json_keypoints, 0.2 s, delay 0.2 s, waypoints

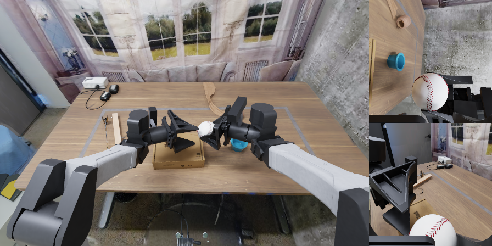R 442 -53 184, 49 84 -21, 86 -51 -1, 69. L 413 1 196, 40 -91 -15, 7 -14 99, 74. Camera 38 18 670, 68 2 -73, 1 -100 -2
{"right": {"points": [382.9, -154.1, 209.7, 403.2, -30.2, 184.5, 480.4, -75.3, 183.5]}, "left": {"points": [365.5, 109.2, 214.6, 416.3, -5.8, 242.4, 409.7, 7.0, 149.8]}}

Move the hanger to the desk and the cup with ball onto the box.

{"right": {"points": [383.4, -154.6, 210.4, 408.2, -33.3, 184.7, 476.8, -73.8, 183.3]}, "left": {"points": [382.4, 74.8, 211.2, 435.1, -39.6, 238.3, 428.6, -26.2, 146.0]}}
